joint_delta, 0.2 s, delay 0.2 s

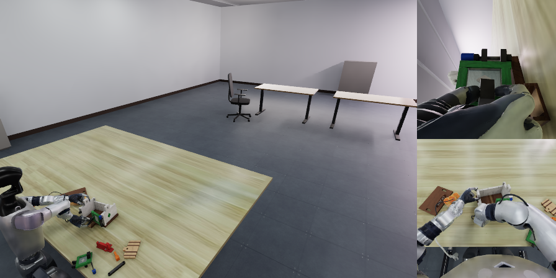R joints -79 12 114 45 -57 -57 52, 293 -39 59, 70 -71 -1, 1 2 -100, 15, tips -6 82 131, -3 110 131, -11 81 87, -26 81 86, -39 85 77. L joints -23 44 -41 -3 -16 18 15, 348 76 111, 23 -86 -46, 97 24 4, 34, tips 1 74 134, 0 123 135, 12 82 88, 27 82 88, 40 85 79. Camera -206 -1270 1109, 76 50 -41, 55 -84 0

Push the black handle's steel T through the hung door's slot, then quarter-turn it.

R530580546634481453457485t500499500i500500500m500500500r500500500 L501500495505501516502466t500500500i500499500r500500500l500500500
